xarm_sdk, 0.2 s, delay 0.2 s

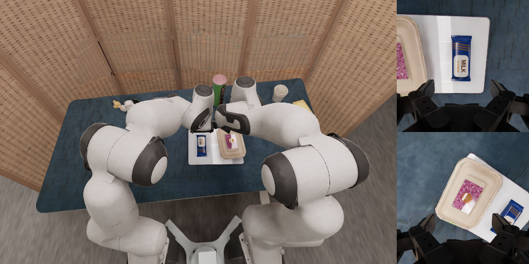R 475 -177 191, 2 -2 -100, -53 85 -3, 85. L 484 -12 149, 4 2 -100, 0 100 2, 85. Camera -104 18 1143, 51 -1 -86, -4 -100 -1
right.set_servo_cartesian([475.1, -177.4, 191.4, -178.1, 0.5, -148.2])
right.set_gripper_position(848)
left.set_servo_cartesian([483.9, -11.6, 148.8, 178.6, 2.3, -180.0])
left.set_gripper_position(848)

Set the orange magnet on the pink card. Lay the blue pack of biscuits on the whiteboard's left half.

right.set_servo_cartesian([468.8, -173.8, 194.5, -179.8, -0.4, -147.7])
right.set_gripper_position(850)
left.set_servo_cartesian([473.4, -11.2, 143.9, 180.1, 0.0, -180.9])
left.set_gripper_position(850)
